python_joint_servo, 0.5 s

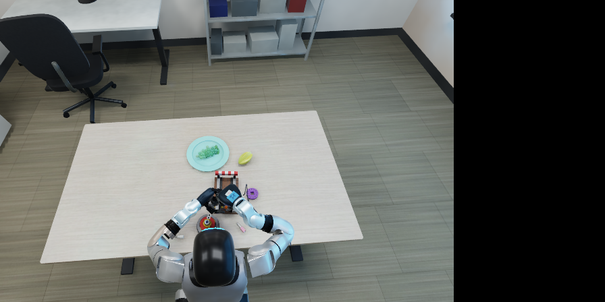R joints -49 -51 40 -44 -44 35 46, 255 -54 206, -22 28 -93, 65 76 8, 10, tips -53 74 111, -48 90 118, -62 49 36. L joints -42 30 -39 -2 -36 14 -5, 257 -46 193, -52 -84 -15, 83 -54 13, 41, tips 4 56 125, 4 106 131, 42 42 54. Camera -154 -32 1215, 56 -3 -83, -7 -100 -1
right.servo_j([-0.863, -0.888, 0.703, -0.769, -0.768, 0.616, 0.795])
right.gripper.move(0.010)
right.move_thumb(-0.053, 0.074, 0.111)
right.move_index(-0.048, 0.090, 0.118)
right.move_middle(-0.062, 0.049, 0.036)
left.servo_j([-0.737, 0.530, -0.687, -0.029, -0.620, 0.241, -0.092])
left.gripper.move(0.041)
left.move_thumb(0.004, 0.056, 0.125)
left.move_index(0.004, 0.106, 0.131)
left.move_middle(0.042, 0.042, 0.054)

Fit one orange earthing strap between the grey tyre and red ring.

right.servo_j([-0.863, -0.889, 0.703, -0.769, -0.768, 0.616, 0.795])
right.gripper.move(0.000)
right.move_index(-0.048, 0.091, 0.118)
left.servo_j([-0.767, 0.668, -0.600, 0.105, -0.659, 0.162, -0.282])
left.gripper.move(0.048)
left.move_thumb(0.003, 0.056, 0.125)
